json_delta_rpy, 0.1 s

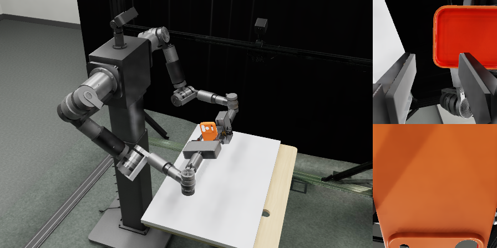R 487 -99 254, 1 100 -5, -96 -1 -27, 75. L 507 -16 179, -1 -100 0, -26 0 97, 29. Camera 870 -1474 1298, -28 78 -56, 94 34 0

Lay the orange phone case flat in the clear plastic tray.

{"right": {"position": {"x": -0.3, "y": 0.4, "z": 0.0}, "rotation": {"roll": 0.1, "pitch": 0.2, "yaw": 0.0}, "grip": 0.89}, "left": {"position": {"x": -0.5, "y": -1.7, "z": 1.1}, "grip": 0.38}}
